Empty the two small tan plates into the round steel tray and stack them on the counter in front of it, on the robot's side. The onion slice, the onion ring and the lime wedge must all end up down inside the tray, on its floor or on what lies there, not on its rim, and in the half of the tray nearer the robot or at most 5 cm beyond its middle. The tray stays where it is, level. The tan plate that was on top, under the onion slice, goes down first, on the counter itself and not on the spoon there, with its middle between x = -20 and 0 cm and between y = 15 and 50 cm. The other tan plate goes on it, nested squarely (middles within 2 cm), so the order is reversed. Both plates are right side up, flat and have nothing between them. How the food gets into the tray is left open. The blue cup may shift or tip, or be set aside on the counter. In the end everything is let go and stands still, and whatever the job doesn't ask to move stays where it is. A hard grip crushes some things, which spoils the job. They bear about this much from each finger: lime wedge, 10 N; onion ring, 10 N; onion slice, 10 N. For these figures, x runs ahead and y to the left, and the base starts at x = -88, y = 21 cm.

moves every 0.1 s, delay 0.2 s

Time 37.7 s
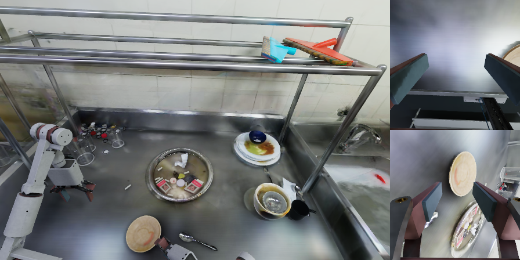C535 R472676325444564553448424538048e584660239 L394660357500600501600500503079e388640296 E500536

hold
hold
hold
hold
hold
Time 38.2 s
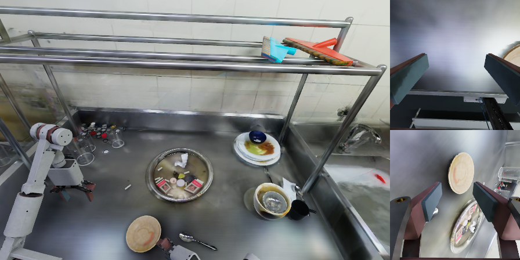C535 R474673323444564553448424538049e585660238 L394660357500600501600500503079e388640296 E500536

hold
hold
hold
hold
hold
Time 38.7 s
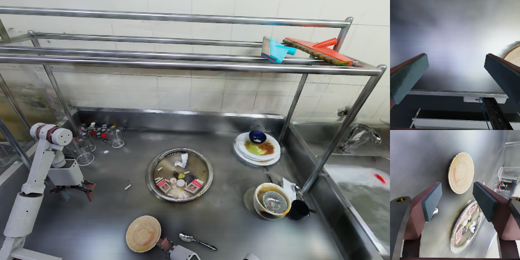C535 R474673323444564553448424538049e585660238 L394660357500600501600500503079e388640296 E500536

hold
hold
hold
hold
hold
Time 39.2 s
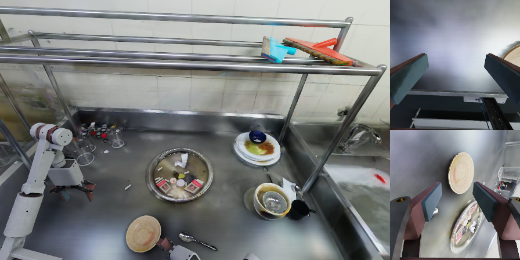C535 R474673324444564553448424538049e585660238 L394660357500600501600500503079e388640296 E500536

done
